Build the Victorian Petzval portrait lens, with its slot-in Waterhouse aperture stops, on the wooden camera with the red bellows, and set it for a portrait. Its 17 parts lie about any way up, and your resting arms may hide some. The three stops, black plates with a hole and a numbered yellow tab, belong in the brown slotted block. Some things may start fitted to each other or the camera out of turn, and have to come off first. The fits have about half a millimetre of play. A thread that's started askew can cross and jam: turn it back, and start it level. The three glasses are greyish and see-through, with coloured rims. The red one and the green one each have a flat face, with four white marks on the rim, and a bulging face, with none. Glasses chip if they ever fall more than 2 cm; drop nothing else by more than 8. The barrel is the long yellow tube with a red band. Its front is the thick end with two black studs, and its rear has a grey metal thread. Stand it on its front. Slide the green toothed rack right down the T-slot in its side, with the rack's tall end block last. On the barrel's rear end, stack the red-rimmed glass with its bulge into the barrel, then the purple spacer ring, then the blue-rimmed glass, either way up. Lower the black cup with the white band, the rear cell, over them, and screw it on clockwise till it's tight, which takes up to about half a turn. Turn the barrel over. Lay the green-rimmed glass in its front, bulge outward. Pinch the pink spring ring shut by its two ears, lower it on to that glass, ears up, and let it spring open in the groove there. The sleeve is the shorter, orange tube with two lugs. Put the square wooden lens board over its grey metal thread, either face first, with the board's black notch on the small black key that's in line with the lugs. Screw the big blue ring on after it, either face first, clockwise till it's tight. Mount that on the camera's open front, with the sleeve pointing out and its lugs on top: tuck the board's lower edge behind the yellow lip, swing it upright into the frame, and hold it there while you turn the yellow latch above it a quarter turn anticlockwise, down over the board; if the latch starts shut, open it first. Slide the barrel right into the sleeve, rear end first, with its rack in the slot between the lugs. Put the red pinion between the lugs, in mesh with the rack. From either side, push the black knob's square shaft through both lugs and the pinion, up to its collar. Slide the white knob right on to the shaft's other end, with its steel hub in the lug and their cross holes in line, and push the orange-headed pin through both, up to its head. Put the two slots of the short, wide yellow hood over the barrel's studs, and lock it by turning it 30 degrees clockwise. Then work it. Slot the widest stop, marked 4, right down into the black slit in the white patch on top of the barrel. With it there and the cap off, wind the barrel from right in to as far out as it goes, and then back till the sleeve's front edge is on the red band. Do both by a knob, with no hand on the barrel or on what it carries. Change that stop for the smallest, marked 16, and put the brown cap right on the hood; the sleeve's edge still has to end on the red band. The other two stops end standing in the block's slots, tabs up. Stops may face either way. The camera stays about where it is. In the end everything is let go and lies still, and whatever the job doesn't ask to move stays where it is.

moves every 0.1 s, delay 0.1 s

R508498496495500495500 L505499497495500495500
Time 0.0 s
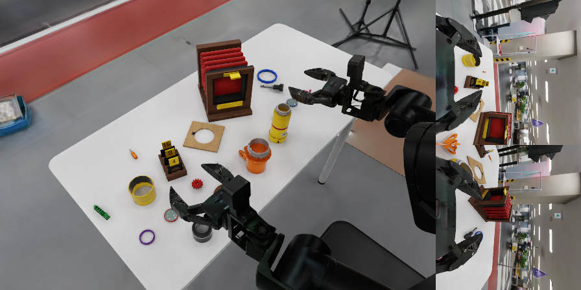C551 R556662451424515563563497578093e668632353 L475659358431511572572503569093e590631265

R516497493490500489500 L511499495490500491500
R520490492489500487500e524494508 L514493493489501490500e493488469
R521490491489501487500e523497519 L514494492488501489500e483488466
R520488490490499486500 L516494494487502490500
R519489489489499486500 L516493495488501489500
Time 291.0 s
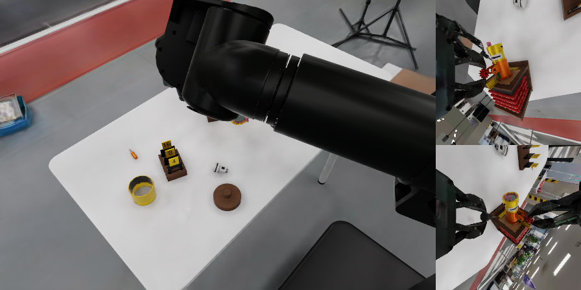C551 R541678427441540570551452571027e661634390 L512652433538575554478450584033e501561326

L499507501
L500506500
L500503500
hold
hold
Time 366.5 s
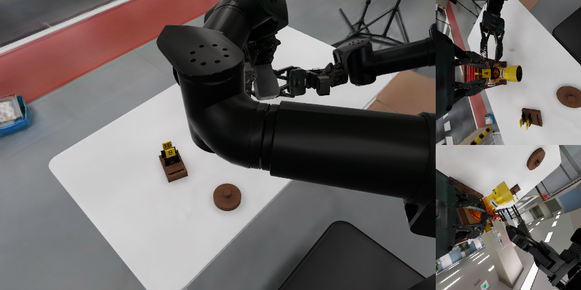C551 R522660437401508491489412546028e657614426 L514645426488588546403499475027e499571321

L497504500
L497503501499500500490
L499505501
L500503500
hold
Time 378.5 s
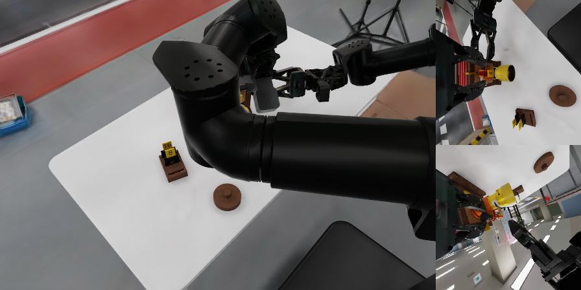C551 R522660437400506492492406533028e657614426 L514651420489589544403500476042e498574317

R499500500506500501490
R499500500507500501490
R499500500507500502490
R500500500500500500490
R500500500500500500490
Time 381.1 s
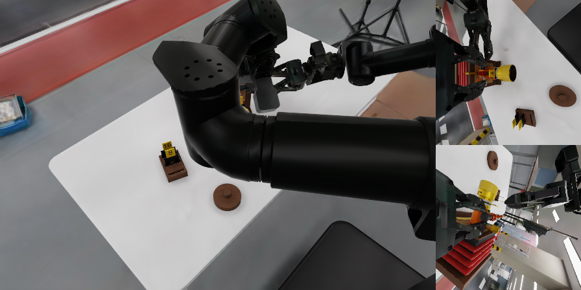C551 R522660437403516482477469592027e657615425 L514651420489589544403500476042e498574317

R500500500482500496490e501503496
R500501500482500496490e500504496
R500500500481501496490
R500500500481500495490
R500500500481500495490
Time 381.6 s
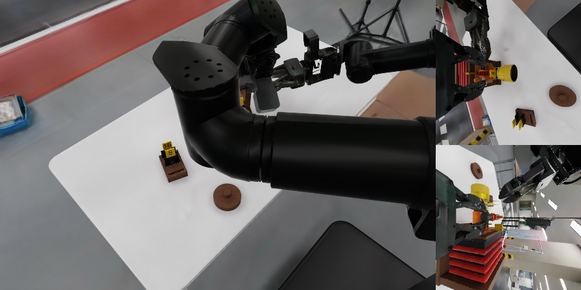C551 R522660437404517476476504597027e658615425 L514651420489589544403500476042e498574317

R500501500482500496490
R500501500482500496490
R500500500481500495490
R500500500482500495490
R500501500490500498490
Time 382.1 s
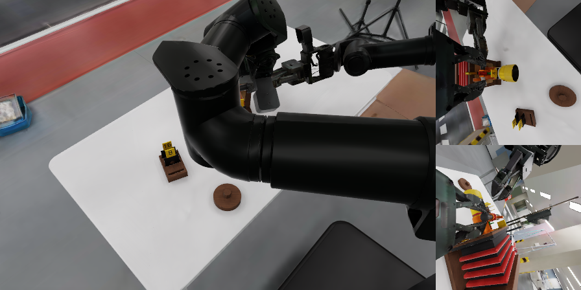C551 R522660437406516471479539590027e656615425 L514651420489589544403500476042e498574317

hold
hold
hold
R500500500496500499490
R500500500493500498490
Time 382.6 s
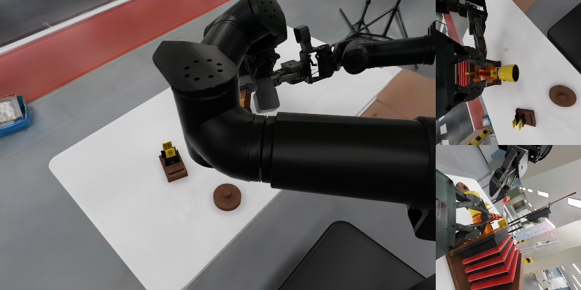C551 R522660437406515470479545587027e655615426 L514651420489589544403500476042e498574317

R500501500492499498490
R500501500492499498490
R500500501492500498490
R500500500493500498490
R500501500493500498490
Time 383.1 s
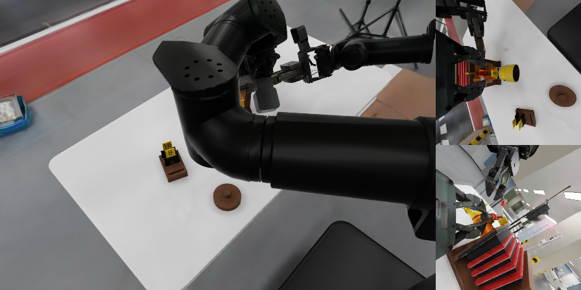C551 R522660437407514467480557580027e654614426 L514651420489589544403500476042e498574317

R500501500493500498490
R500500500494500498490
R500500500494500498490
R500501500493500498490
R500501500493500498490
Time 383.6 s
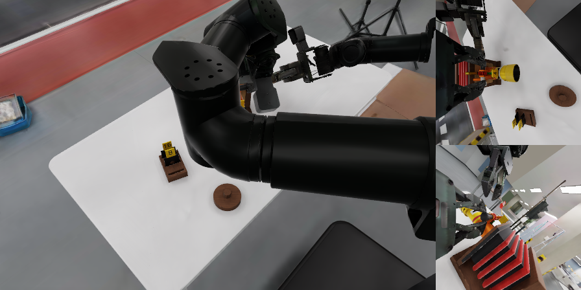C551 R522660437407513465482567572028e653614426 L514651420489589544403500476042e498574317

R500500500500500500490
R500500500500500500490
hold
hold
hold
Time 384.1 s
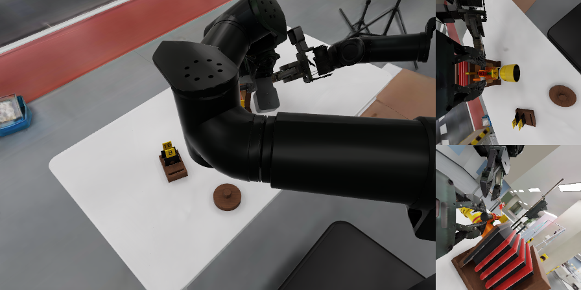C551 R522660437407512465483570570028e652614426 L514651420489589544403500476042e498574317

hold
R500501500504500501490
R500501500509500502490
R500501501514500503490
R501501500518500504490
R501500501518501505490
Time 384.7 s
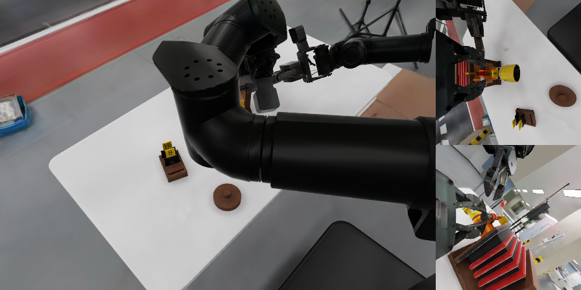C551 R522660437407514466480557579028e653614426 L514651420489589544403500476042e498574317

R500500500518501505490
R500500500518500504490
R501500500517500504490
R501500500517501504490
R501500500518501504490
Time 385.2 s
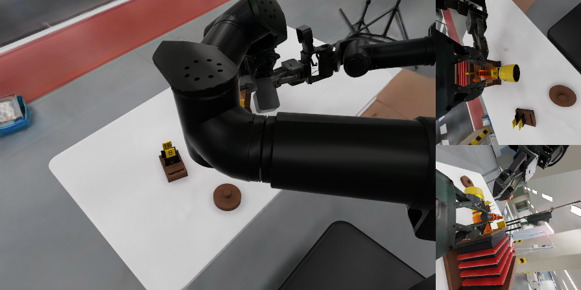C551 R522660437405517472477526594028e656615425 L514651420489589544403500476042e498574317

R501500500518500504490
R500500500517500505490
R500500500517500505490
R501500500517500504490
R501500500518500504490
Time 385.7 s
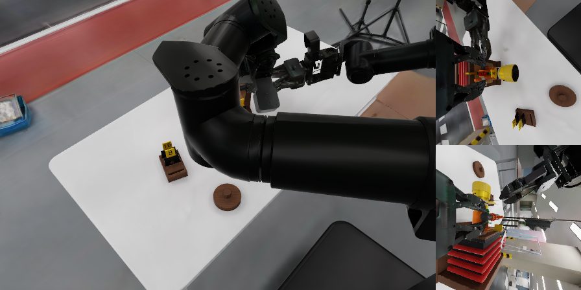C551 R522660437404517478476492597028e658615424 L514651420489589544403500476042e498574317

R500500500518500504490e501504495
R500500500517500504490e501504495
R501499500516500505490
R501500500513500504490
R500500500509500503490
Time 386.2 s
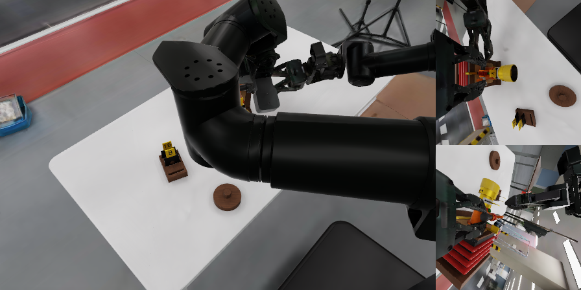C551 R522660437403516483478460589028e658616423 L514651420489589544403500476042e498574317

R500500500506500502490
R500500500504500501490
hold
hold
hold
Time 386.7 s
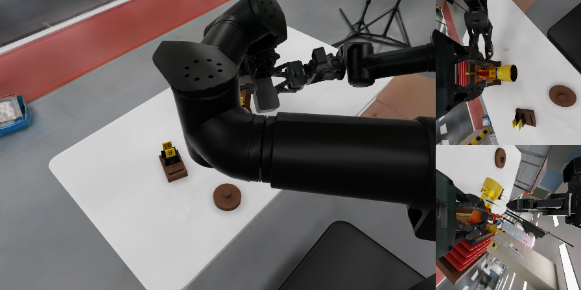C551 R522660437402515484479452585028e658617423 L514651420489589544403500476042e498574317

hold
R500499500503500501490
R500499500507500502490
R500499500508500502490
R500499500507500501490
R500499500504500501490
hold
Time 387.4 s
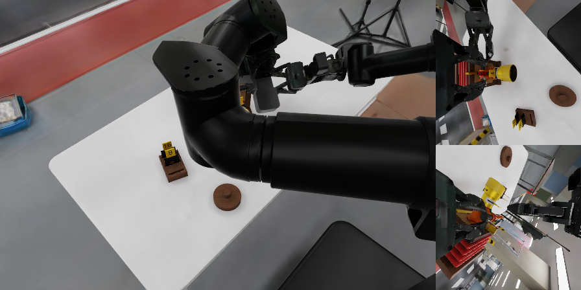C551 R522660437402514486480443580028e658617423 L514651420489589544403500476042e498574317

hold
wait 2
L499508502502501500500
L499515503504501500500
L501516500
L502514500
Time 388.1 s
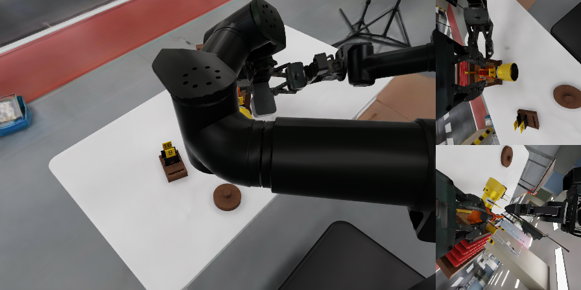C551 R522660437402514486480443580028e658617423 L513654421488587547403500477042e498575316

L501511502501501499500
L501510502
L501509501
L500508502
L501508503
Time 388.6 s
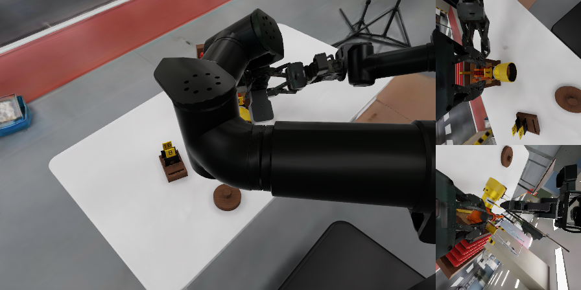C551 R522660437402514486480443580028e658617423 L513658422489587549403501477042e498578316

L500509503
L500506503
L501504501
L502502500
L502502500501500500460
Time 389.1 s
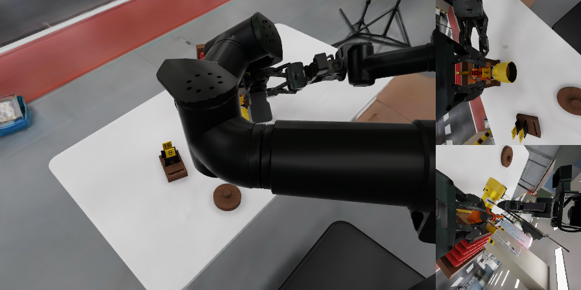C551 R522660437402514486480443580028e658617423 L513660423489587548403501477042e499579317

L501501500501500500460
L501502499500500500468
L501502499500500500474
L501502499500500499474
L501502499499500499474
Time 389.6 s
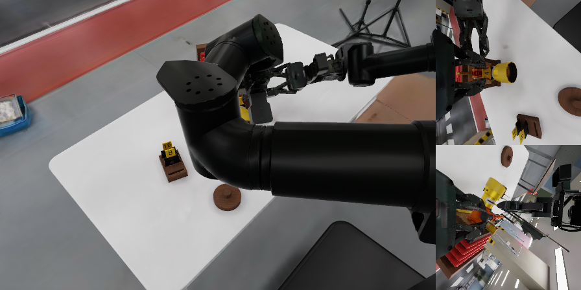C551 R522660437402514486480443580028e658617423 L513660423489586550403501478028e499579317

hold
hold
hold
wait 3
L501490499
L501478500
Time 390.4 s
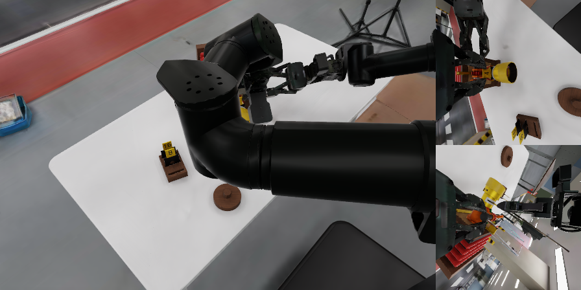C551 R522660437402514486480443580028e658617423 L513660423490587549403501477028e499579317

L501470500
R501502502 L501463503
R501502502 L500500500500500500490
R500500502 L500500500500500500490
L501506495
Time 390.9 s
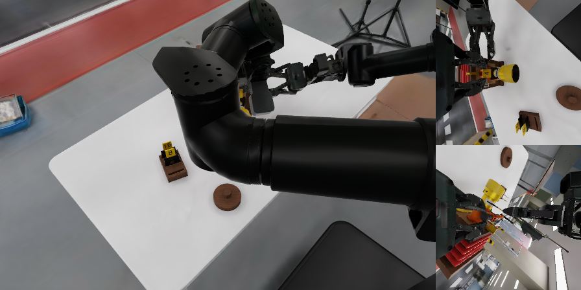C551 R522660436402514485480442579028e658617423 L513653423490587548403501478028e498575317

R501500502 L502497499
R501500502 L501498501
R500500502 L501498501
R500500502
R501500502 L501495500
R501500502 L500493500
R500500502 L500493500
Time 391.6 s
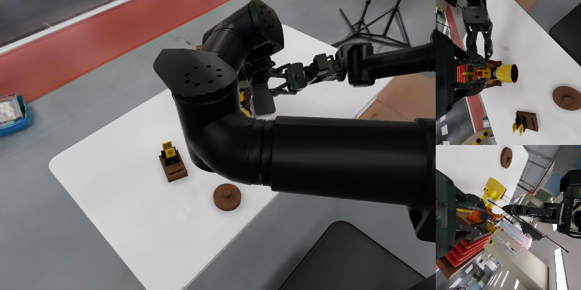C551 R522660436402514485480442579028e658617423 L514654421490588546403501477028e498575317

R500500502 L499493500
R501500502 L499492501
R501500502 L499493501
R500500502 L499493501
R500500502 L499492500
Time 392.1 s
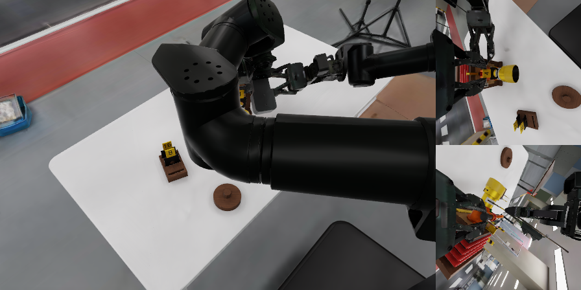C551 R522660436402514485480442579028e658617423 L514652421490588546403501477028e498574317

R501500502 L499492501
R501500502 L498492501
R500500502 L498492500
R500500502 L498492500
R501500502 L499492501
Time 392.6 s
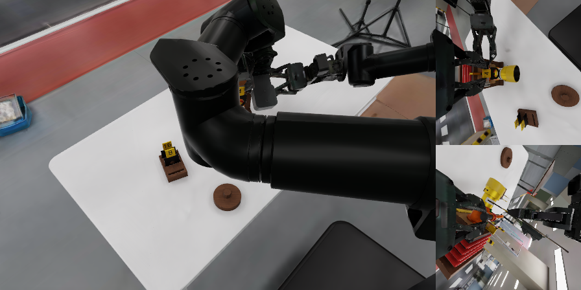C551 R522660436402514485480442579028e658617423 L514648421490588546403501477028e498573317

R501500502 L499491501
R500500502 L499492501
R500500502 L498495501
R501500502 L499498501
R501500502 L499499501
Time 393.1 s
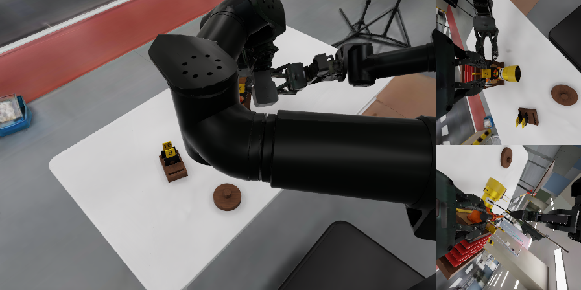C551 R522660436402514485480442579028e658617423 L514646421490588546403501477028e497571316

R500500502 L499498501
R500500502 L499498501
R501500502 L499499501
R501500502 L499499501
R500500502 L499499501
R500500502 L499499501
R501500502 L498499501
R501500502 L498499501
R500500502
R500500502
R501500502
R501500502
R500500502
R500500502
R501500502
R501500502
R500500502
R500500502
R501500502
R501500502
R500500502
R500500502
R501500502 L493492493
R501500502 L486484486499498500490
R500500502 L478488481499497500490
R500500502 L474498479499497500490
R501500502 L475504478498497500490
R501500502 L476506478498498500490
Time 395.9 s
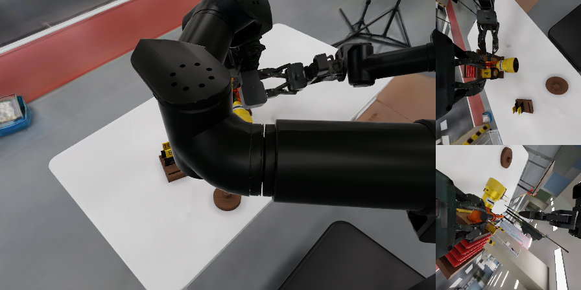C551 R522660436402514485480442579028e658617423 L504642413488589545404501473028e495569308

R500500502 L475507478499498500490
R500500502 L475507478499497500490
R501500502 L476508477498497500490e497493482
R501500502 L475509477498497500490e498493483
R500500502 L473508478498497500490
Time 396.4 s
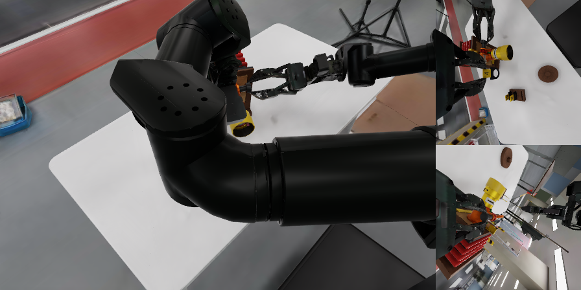C551 R522660436402514485480442579028e658617423 L491645402486589543405501468028e493567299

R500500502 L475509478498497500490
R501500502 L473511477498497500490
R501500502 L476511478499497499490
R500500502 L478518479499497500490
R500500502 L481525481498498500490
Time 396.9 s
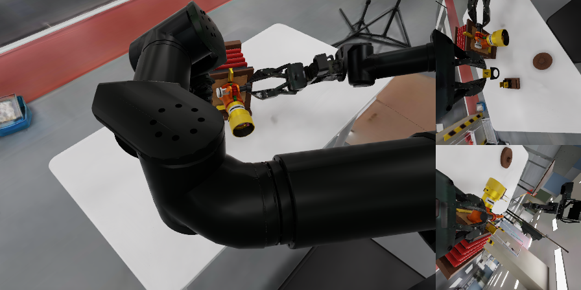C551 R522660436402514485480442579028e658617423 L477649392484590541407500463028e493567291

R501500502 L484527482498498499490
R501500502 L487529486
R500500502 L491530489
R500500502 L495528490e500504500
R501500502 L496522491498499499490e500502501
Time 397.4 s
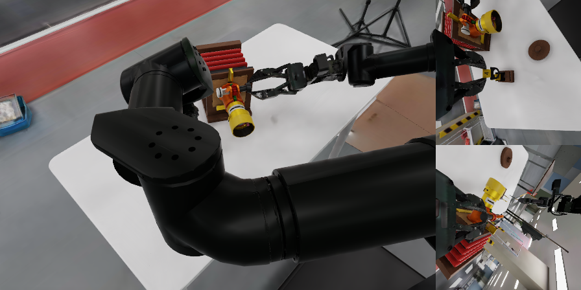C551 R522660436402514485480442579028e658617423 L470660386483590540408500461028e493571288

R501500502 L497513493
R500500502 L498510497
R500500502 L499512497
R501500502 L499513496
R501500502 L500511497
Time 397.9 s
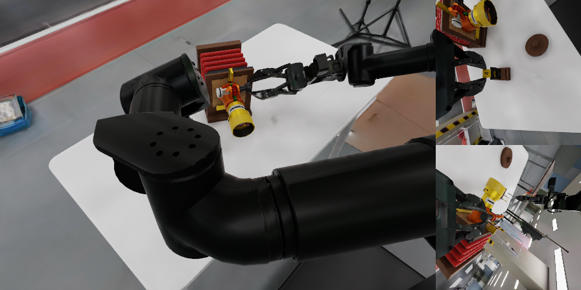C551 R522660436402514485480442579028e658617423 L467667384483591538408500460028e493572288

R500500502 L500510497
R500500502 L501509497
R501500502 L501510497
R501500502 L500508498
R500500502 L501505498
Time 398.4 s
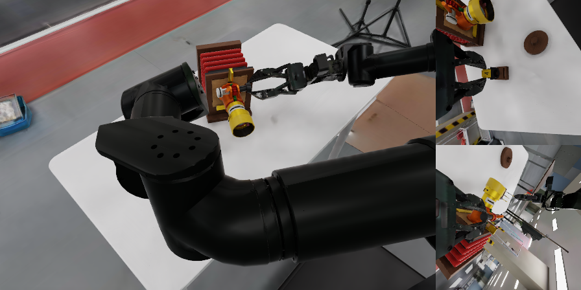C551 R522660436402514485480442579028e658617423 L467671383483591538408500460028e494573288

R500500502 L502503499
R501500502 L502503499
R501500502 L502503499
R500500502 L502502499
R500500502 L502502499
R501500502 L502502499
R501500502 L502502499
R500500502 L502502499
R500500502 L502502499
R501500502 L502501500
R501500502
R500500502
R500500502
R501500502
R501500502
R500500502
R500500502
R501500502
R501500502
R500500502
R500500502
R501500502
R501500502
R500500502
R500500502 L500503499500499500490
R501500502 L501506498
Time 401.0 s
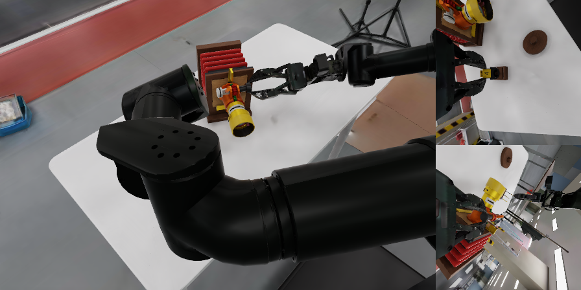C551 R522660436402514485480442579028e658617423 L467672382484591538408500460028e494574289

R501500502 L501506498
R500500502 L500506498499499500490
R500500502 L499507498
R501500502 L500505499
R501500502 L499506499
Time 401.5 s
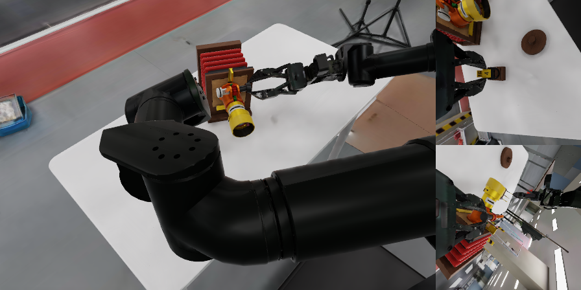C551 R522660436402514485480442579028e658617423 L468675381483591537409500459028e494575289

R500500502 L498506500
R500500502 L499505500
R501500502 L499505500
R501500502 L499507500
R500500502 L499507500
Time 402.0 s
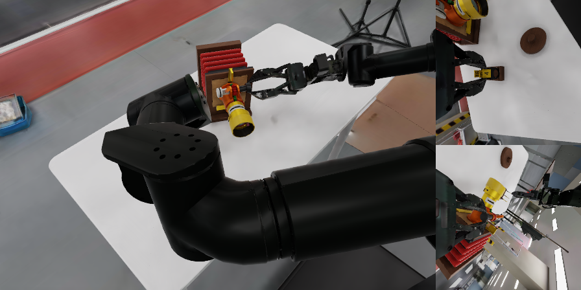C551 R522660436402514485480442579028e658617423 L468678381483591537409500459028e494576290

R500500502 L499507500
R501500502 L499507500
R501500502 L499506500
R500500502 L499503500
R500500502
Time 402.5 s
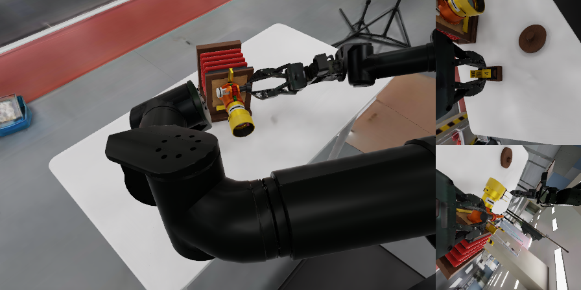C551 R522660436402514485480442579028e658617423 L468681381483591537409500459028e494577290

R501500502
R501500502
R500500502
R500500502
R501500502 L500500500
R501500502
R500500502
R500500502
R501500502 L500500500500500500517
R501500502 L500500500500500500517
R500500502 L500500500500500500514
R500500502 L500500500500500500507
R501500502
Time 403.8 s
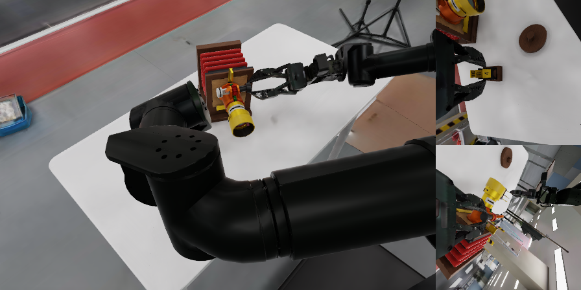C551 R522660436402514485480442579028e658617423 L468681381483591537409500459041e494578290

R501500502
R500500502
R500500502
R501500502
R501500502
R500500502
R500500502
R501500502
R501500502
R500500502
R500500502
R501500502
R501500502
R500500502
R500500502
R501500502
R501500502
R500500502
R500500502
R501500502
R501500502
R500500502
R500500502
R501500502
R501500502
R500500502
R500500502
R501500502
R501500502 L499488502
R500500502 L498477504
R500500502 L493479515503500501500
R501500502 L490489520504500502500
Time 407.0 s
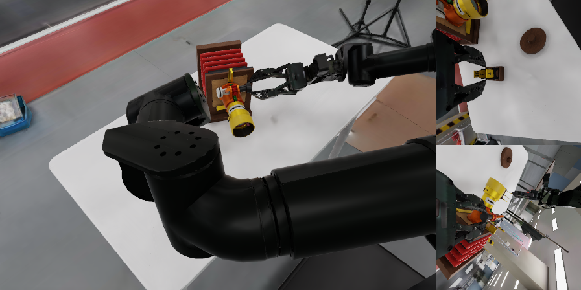C551 R522660436402514485480442579028e658617423 L467676383483591537409500459043e494576291

R501500502 L492496518503500501500
R500500502 L495498513
R500500502 L495500510502499501500
R501500502 L495502510
R501500502 L497504507501500500500
